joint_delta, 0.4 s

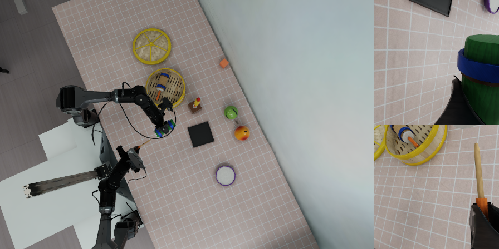R joints 69 80 -53 -39 34 96, 197 17 182, 53 45 -72, 14 -88 -45, 9. L joints -18 101 -83 -41 60 -10, 358 51 188, 13 -64 -75, 9 -75 66, 38. Camera 407 -88 1199, 5 11 -99, 91 -42 0

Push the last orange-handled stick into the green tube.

R475518469520491464491 L500500500500500500490
